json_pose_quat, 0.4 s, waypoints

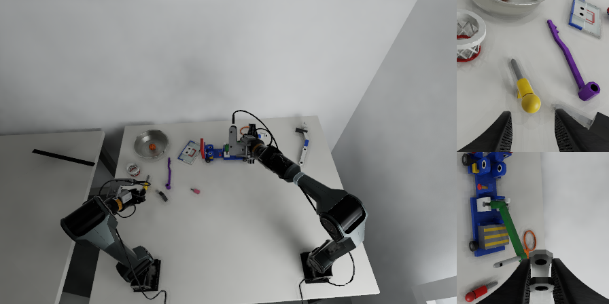R 408 -73 240, 74 23 -63, 65 -4 76, 20. L 296 365 62, 71 -31 -64, -18 -95 26, 38. Camera -187 15 1029, 57 -2 -82, -4 -100 -1
{"right": {"position": [0.408, -0.073, 0.240], "rotation": [0.214, 0.616, 0.660, 0.373], "gripper": 0.020}, "left": {"position": [0.296, 0.365, 0.062], "rotation": [0.157, 0.904, -0.030, 0.397], "gripper": 0.038}}

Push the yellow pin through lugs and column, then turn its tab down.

{"right": {"rotation": [0.213, 0.617, 0.660, 0.373], "gripper": 0.000}, "left": {"position": [0.326, 0.353, 0.035], "rotation": [0.159, 0.903, -0.031, 0.398]}}
